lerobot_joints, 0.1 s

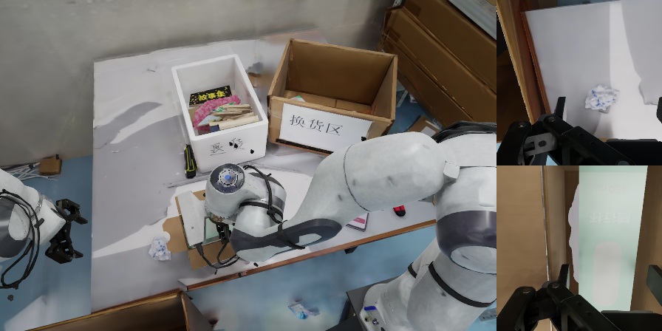R joints 39 5 14 -136 -10 151 147, 337 50 161, 15 10 -98, 99 5 15, 76. L joints -21 -32 30 -155 7 125 97, 359 409 234, -2 -16 -99, 99 -12 0, 88. Camera -38 62 1032, 53 -15 -84, -27 -96 0
{"right_j1.pos": 38.9, "right_j2.pos": 5.3, "right_j3.pos": 14.2, "right_j4.pos": -135.7, "right_j5.pos": -10.2, "right_j6.pos": 150.7, "right_j7.pos": 146.7, "right_grip.pos": 86, "left_j1.pos": -20.7, "left_j2.pos": -32.0, "left_j3.pos": 29.9, "left_j4.pos": -154.9, "left_j5.pos": 7.3, "left_j6.pos": 124.6, "left_j7.pos": 96.6, "left_grip.pos": 99}

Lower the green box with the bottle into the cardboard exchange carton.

{"right_j1.pos": 38.9, "right_j2.pos": 14.7, "right_j3.pos": 15.1, "right_j4.pos": -124.2, "right_j5.pos": -6.9, "right_j6.pos": 139.2, "right_j7.pos": 142.9, "right_grip.pos": 100, "left_j1.pos": -20.7, "left_j2.pos": -32.0, "left_j3.pos": 29.9, "left_j4.pos": -154.9, "left_j5.pos": 7.3, "left_j6.pos": 124.6, "left_j7.pos": 96.6, "left_grip.pos": 100}
